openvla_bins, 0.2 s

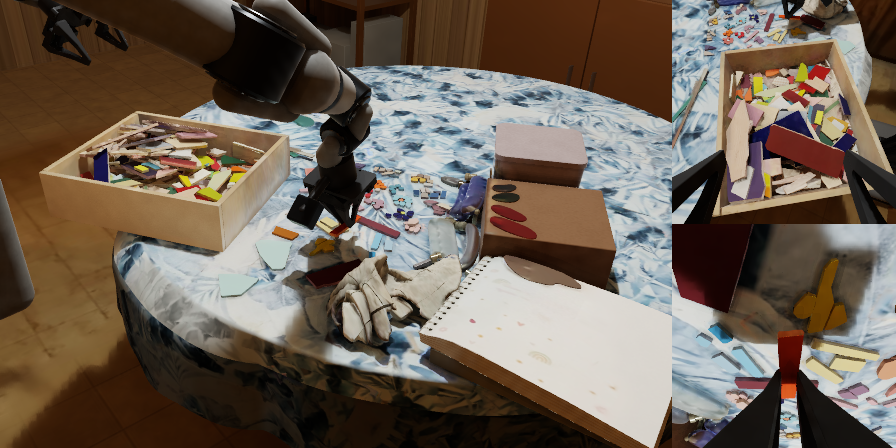R 19 -7 1065, 16 72 68, -80 -31 51, 11. L -415 -309 1155, 70 71 3, -45 47 -75, 89. Camera 605, 1 -85 -53

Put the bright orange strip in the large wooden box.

108 97 130 129 128 128 0 128 128 128 128 128 128 253
